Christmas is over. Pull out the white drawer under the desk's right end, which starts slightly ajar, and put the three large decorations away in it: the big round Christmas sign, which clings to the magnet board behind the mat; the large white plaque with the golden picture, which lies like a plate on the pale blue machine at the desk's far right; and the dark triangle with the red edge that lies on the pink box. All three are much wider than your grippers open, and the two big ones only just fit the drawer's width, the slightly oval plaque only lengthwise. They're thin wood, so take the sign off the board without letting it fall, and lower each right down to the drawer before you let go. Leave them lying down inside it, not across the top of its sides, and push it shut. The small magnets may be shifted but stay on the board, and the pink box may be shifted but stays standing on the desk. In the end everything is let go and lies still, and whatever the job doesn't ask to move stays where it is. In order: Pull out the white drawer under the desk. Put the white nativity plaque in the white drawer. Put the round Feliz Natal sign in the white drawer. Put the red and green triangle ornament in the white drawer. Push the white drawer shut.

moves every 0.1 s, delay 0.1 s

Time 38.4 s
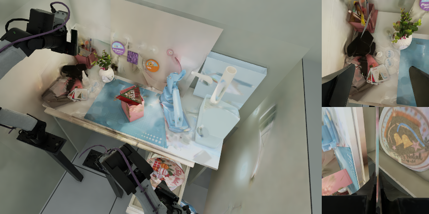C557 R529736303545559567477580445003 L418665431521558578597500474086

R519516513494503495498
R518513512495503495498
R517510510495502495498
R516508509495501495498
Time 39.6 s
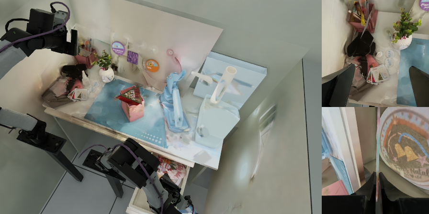C557 R533744313545560566476579444008 L418665431521558578597500474086

R503523487483499500500
R503528485480500501510
R500500500500500500506
R500500500500500500500
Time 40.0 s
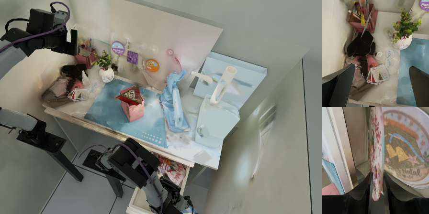C557 R532748311544565561475575438016 L418665431521558578597500474086

R501498501
R502502499
R503502498498499498500
R504502498497499498500
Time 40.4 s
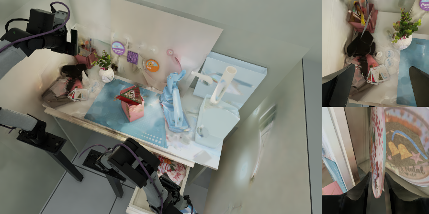C557 R532747313543565563473576441018 L418665431521558578597500474086

R504503497497499498500
R505503497497500497500
R504503497497500497500
R505502498503501497495
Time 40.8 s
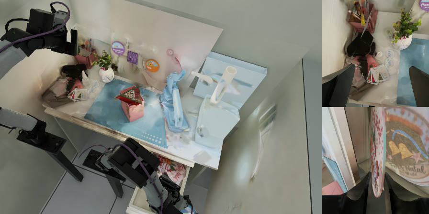C557 R532747313543564563473576441018 L418665431521558578597500474086

R505501500509503497495
R504503500512505498492
R503504497512506499494
R502502497508504499489
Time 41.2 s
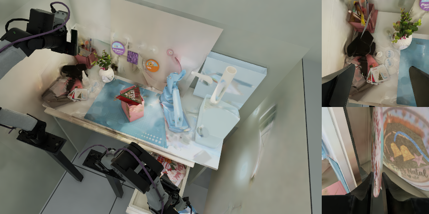C557 R532748313545559567472580447010 L418665431521558578597500474087

R503499498505502498493
R502498499
R502500498
R502500498
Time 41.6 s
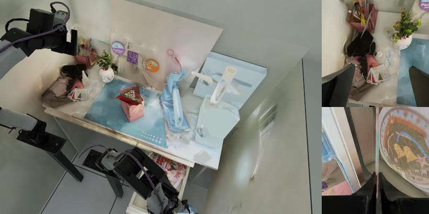C557 R532748313547555569470583454003 L418665431521558578597500474087

R502500498
R499499500500498501498
R497498501502495503498
R501498499503492504498
R504498498504490506498
R505498497505489506498
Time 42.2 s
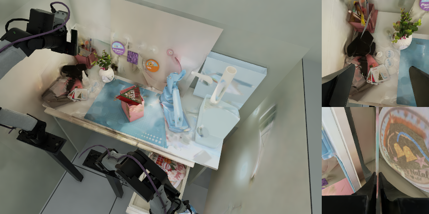C557 R533748312543554572471584454003 L418665431521558578597500474087

R506497498504488504498
R506499499504488501498
R506499500503489498498
R506500500503489497498
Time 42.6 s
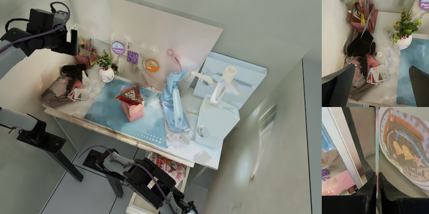C557 R535749310532553579472585455003 L418665431521558578597500474087

R506501500503489496498
R507502500503489495498
R508503500502489494498
R509503499501492494498
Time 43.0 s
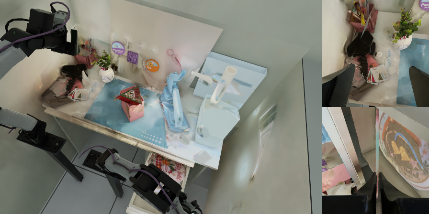C557 R536750309524549584478587455003 L418665431521558578597500474087

R510503499500495495498
R509502500499497495498
R509502500498498496498
R509501500498498496498
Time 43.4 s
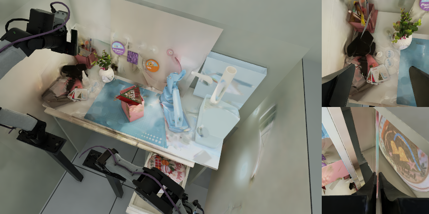C557 R537751308521548585481588456003 L418665431521558578597500474087

R509501500498499496498
R509501500498499496498
R508502500498499496498
R508502500499499496498
R508502500499500496498
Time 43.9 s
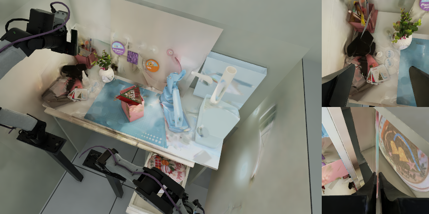C557 R537751308520548586481588455003 L418665431521558578597500474087

R508502500499500496498
R507501499499500496498
R507501499499500496498
R507501499499500496498
R507502499499501496498
R507502499499501496498
R506502499499501496498
R507507495494503496514
R507512492490505495506
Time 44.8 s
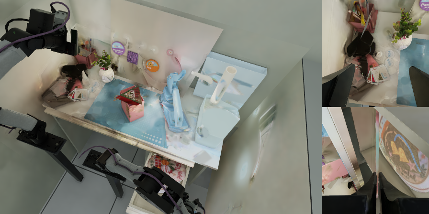C557 R537751309520548585483588455003 L418665431521558578597500474087

R503515490484509496509
R489510494483512504500
R487505492481515506510
R489507487478517506506
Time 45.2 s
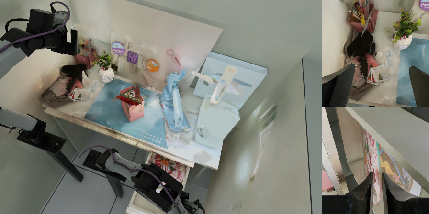C557 R540757308532555577490583445014 L418665431521558578597500474087

R490511485477518506509
R490515485477518506506
R492516485476519505510
R493516486476519504507
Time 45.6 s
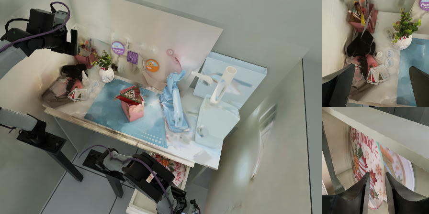C557 R539760306544567561485572432024 L418665431521558578597500474087

R495515488475518502512
R497515487474517500508
R487512488481513504507
R478508488488509507500
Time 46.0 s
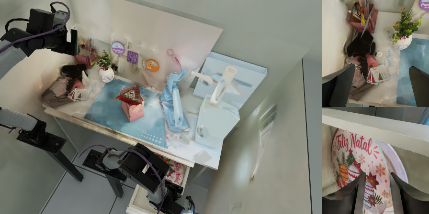C557 R538765306551575542481558420037 L418665431521558578597500474087

R476493483494508509500
R473481482498507510500
R471463489502508510500
R470451499506507511500
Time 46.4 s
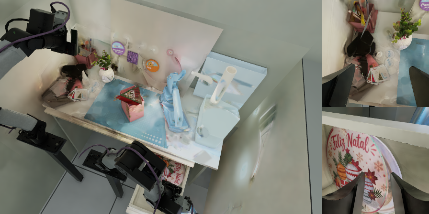C557 R537762303554576536479554418039 L418665431521558578597500474087

R466445523512506512500
R460444542518505514500
R451447557523505517505
R443451567527505520505
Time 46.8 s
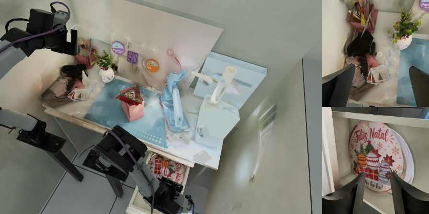C557 R535744305556573539479558421040 L418665431521558578597500474087

R439456573527504522505
R439458572526504523500
R445460568519504523500
R451462564513504522500
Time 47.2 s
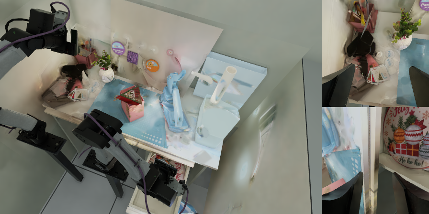C557 R525727322550568554478570432045 L418665431521558578597500474087

R459462564508505519500
R464464561504507517500
R462465557504509515500
R462466549503512514500
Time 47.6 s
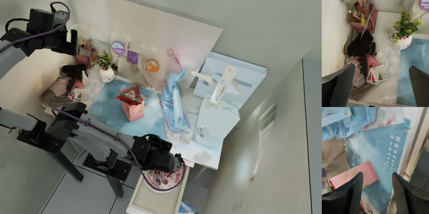C557 R517709344544564563484574435045 L418665431521558578597500474087

R460465540506514513500
R460463535507515510500
R459465527510516509500
R459468522511515508500
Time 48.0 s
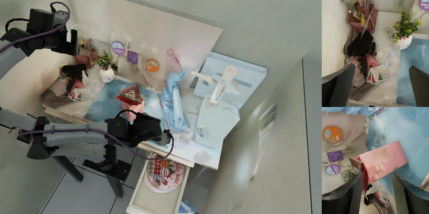C557 R502694362540558571487580442045 L418665431521558578597500474087

R470484513509516508500
R481497508506516506500
R495515505502518505500
R504525505500519502500
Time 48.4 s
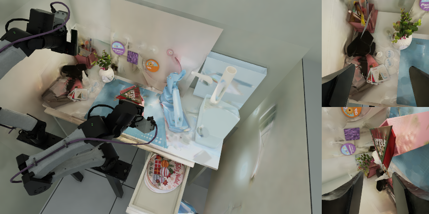C557 R485684371534549580489587451045 L418665431521558578597500474087

R510530505500520499500
R516526506501522496500
R517520507505522494500
R517515508509522494500
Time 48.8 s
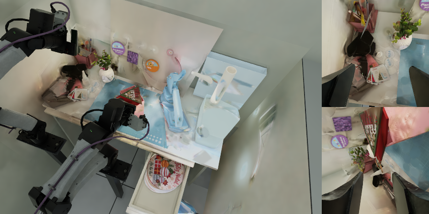C557 R477692376530551580489586449045 L418665431521558578597500474087

R515511507513522495500
R512507507516522495500
R511504505517522497500
R511502504518522499500
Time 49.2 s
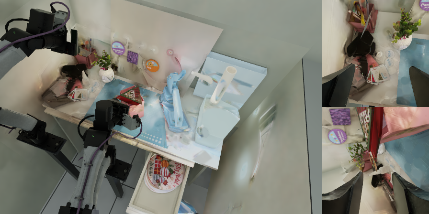C557 R470698380530545584492589456045 L418665431521558578597500474087

R517502500515521499500
R519503498511519498500
R524501496509518498500
R525501495507517498500
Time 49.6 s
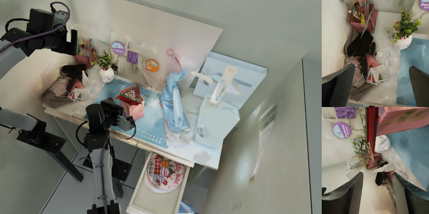C557 R465699382531537587491593464045 L418665431521558578597500474087

R525501495506516499500
R524502495504515499500
R522503496504514499500
R522503495503514499500
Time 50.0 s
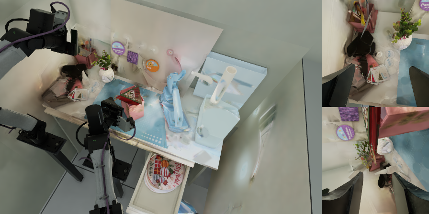C557 R466699382534535587490594466045 L418665431521558578597500474087

R520502495503513499500
R518499496502511498500
R514499497501508498500
R510500498500506498500
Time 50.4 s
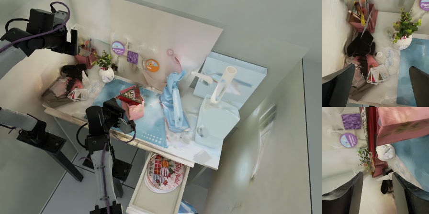C557 R470699381540533586487594469045 L418665431521558578597500474087

R506500499500504498500
R503500499
hold
hold
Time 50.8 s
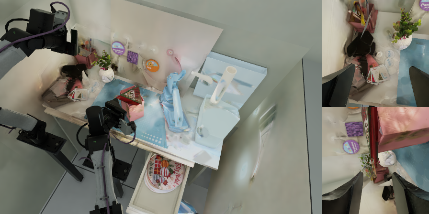C557 R472699381545532583487595471045 L418665431521558578597500474087

R497502501
R497502501
R497502501
R498502501
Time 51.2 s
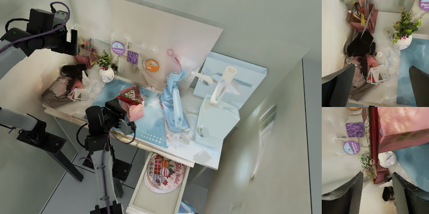C557 R472699381546531583487595471045 L418665431521558578597500474087

R498502500
hold
hold
hold
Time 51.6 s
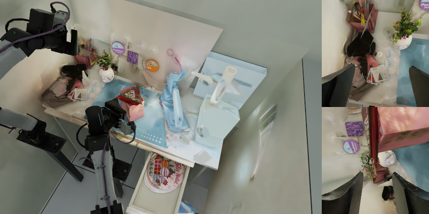C557 R472699381545531584488595471045 L418665431521558578597500474087

hold
R500499505501498501500
R501497509502498501500
R504498517502497501500
R507498522503497500500
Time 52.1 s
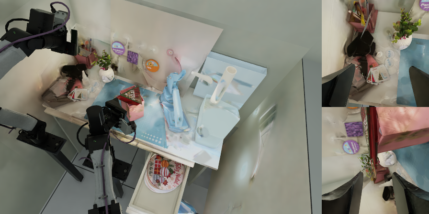C557 R472700382545532583486595471045 L418665431521558578597500474087

R508497525503496500500
R506493526505494500500
R504491521506494500500
R502492516505495500500
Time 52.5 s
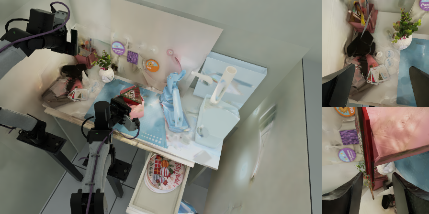C557 R477703388546535581484593468045 L418665431521558578597500474087

R499491510505496499500
R498490507504496499500
R498490504504497499460
R499492503503498499460
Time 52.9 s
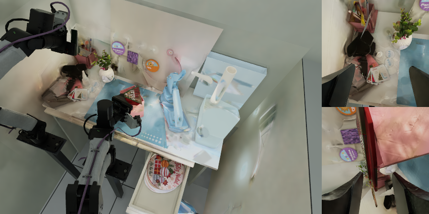C557 R477703391544534583484594470037 L418665431521558578597500474087

R500493502502498499472
R499500500499498499495
R500501499499499499495
R499501499499499499495
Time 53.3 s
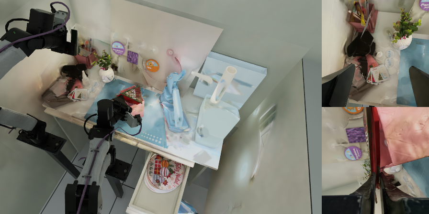C557 R477701391544531584484595473006 L418665431521558578597500474087

R500498497498500498495
R500494496498500498495
R499482495500499497495
R498470495502499496496
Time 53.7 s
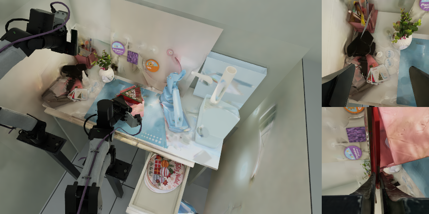C557 R477700391544531585486595473005 L418665431521558578597500474087

R499465494501498495496
R500466493500497495500
R512474487497499497500
R523480482495501498500
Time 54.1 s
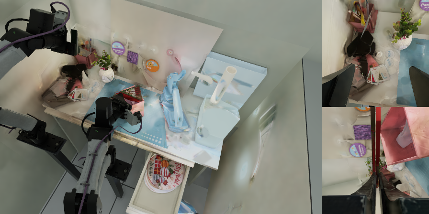C557 R478693389543529585491596472004 L418665431521558578597500474087

R528486476493502500497
R522489474493499501497
R512486473495496502497
R505483473497494502497
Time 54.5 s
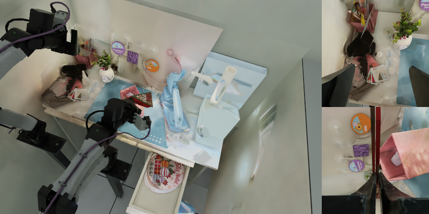C557 R491691381552537577487593465004 L418665431521558578597500474087

R498479474500493502497
R494477475501493501497
R490477476502493500497
R489479478502493500497
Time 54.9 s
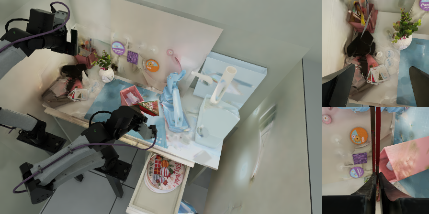C557 R497689370555542572481591462004 L418665431521558578597500474087

R493489478498493501497
R497498478494492502497
R503508474491491504497
R507515471490490505497
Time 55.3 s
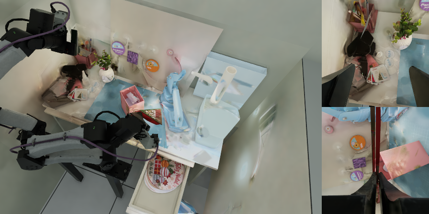C557 R501688359557547568476588459004 L418665431521558578597500474087

R508512466494490502497
R507507465499490499497
R508499461503492493497
R510494460506494488497
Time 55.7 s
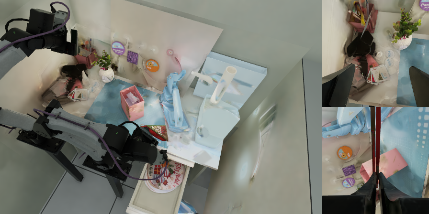C557 R508695345553557563467582453004 L418665431521558578597500474087

R513499455503494487497
R516507451500493487497
R516523452498489490497
R515536453496487494497
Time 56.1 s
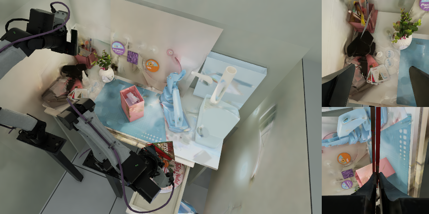C557 R515700326556553564471584455004 L418665431521558578597500474087

R510549459497484497497
R506558461497483498497
R500563467498483498497
R495564472500484499497
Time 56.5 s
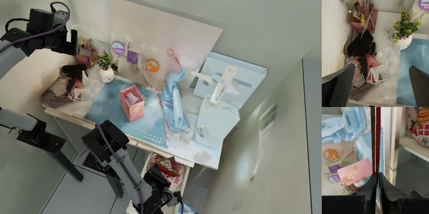C557 R519717313547553571477585452004 L418665431521558578597500474087

R494547483502488499497
R494531491504492500497
R495512498503495500497
R497501501503497501497
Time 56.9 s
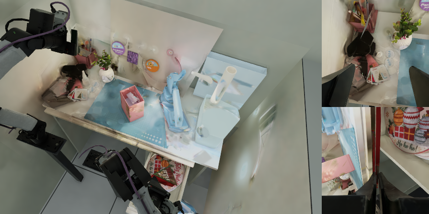C557 R519734306540552576484585451004 L418665431521558578597500474087

R497497503504499503497
R497496504504500504497
R497496504505500504497
R497495505505500504497
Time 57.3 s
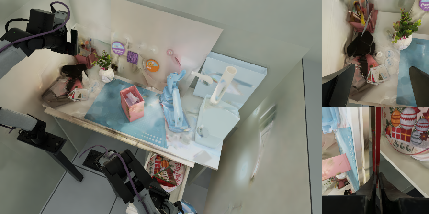C557 R519735306540552576486585449004 L418665431521558578597500474087

R497495505505500504497
R496495506505500504497
R496495506505500504497
R497496504503500503497
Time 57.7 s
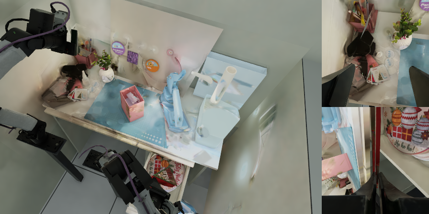C557 R518734306539551577485586451004 L418665431521558578597500474087

R498498502
R499499501
hold
hold
